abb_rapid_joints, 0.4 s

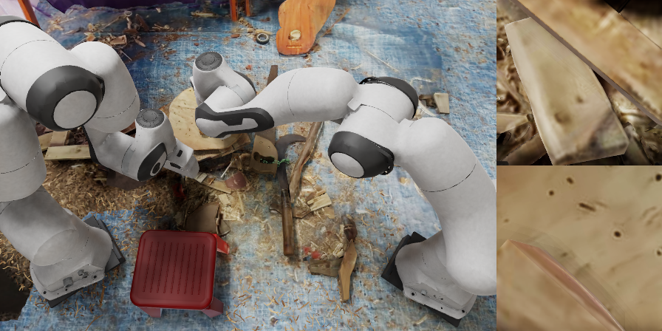R joints 2 54 -3 -77 2 134 -20, 422 147 114, 4 4 -100, 87 50 6, 63. L joints 12 19 -2 -163 -20 182 43, 267 272 60, -1 0 -100, -34 -94 0, 76. Camera -234 14 1115, 45 1 -90, 5 -100 1
T_ROB_R: MoveAbsJ [1.7,53.6,-2.9,-77.3,2.2,134.3,-20.0], vmax, fine, tool0;
T_ROB_R: g_MoveTo 63.4;
T_ROB_L: MoveAbsJ [12.1,19.3,-1.8,-162.7,-19.5,181.5,43.2], vmax, fine, tool0;
T_ROB_L: g_MoveTo 76.0;

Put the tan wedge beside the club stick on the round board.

T_ROB_R: MoveAbsJ [1.8,53.8,-3.0,-77.0,2.2,134.4,-19.7], vmax, fine, tool0;
T_ROB_R: g_MoveTo 57.0;
T_ROB_L: MoveAbsJ [12.7,23.4,-2.9,-160.4,-21.6,183.9,45.4], vmax, fine, tool0;
T_ROB_L: g_MoveTo 78.0;
